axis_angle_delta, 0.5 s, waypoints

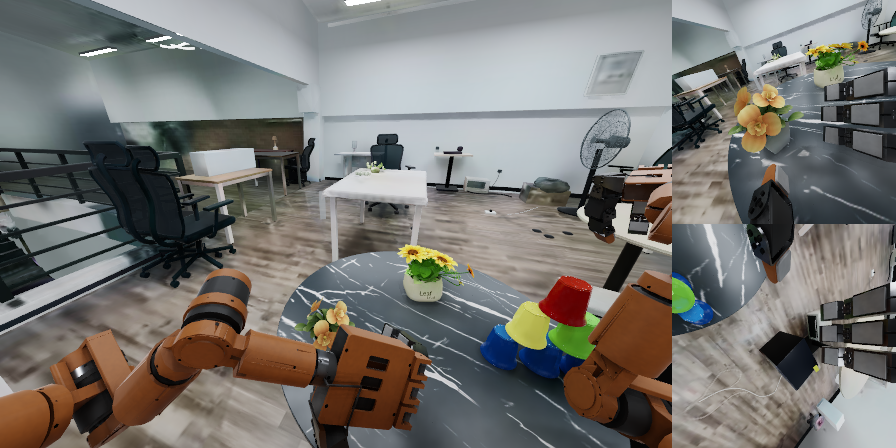R 548 -651 291, 0 0 -100, 25 97 0, 74, tips -132 -45 138, -176 -128 131, -154 -158 128, -129 -184 115. L 392 -9 75, 76 52 -40, 61 -77 16, 87, tips -134 50 136, -179 148 125, -153 175 125, -127 201 113. Base. Camera 74 0 515, 92 1 -38, 1 -100 -1

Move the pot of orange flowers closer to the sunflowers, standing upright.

right position: 0.0 0.0 0.0; gripper: 7.3; thumb: 0.0 -0.1 -0.1; index: 0.1 0.0 0.0; middle: 0.1 0.0 0.0; ring: 0.0 0.0 0.0
left position: 7.0 4.2 -1.3; rotation: 0.98 0.03 0.21 0.9; gripper: 8.6; thumb: 0.1 0.0 0.0; index: 0.0 0.0 0.0; middle: 0.0 0.0 0.0; ring: 0.0 0.0 0.0
base: 0.0 0.0 0.0
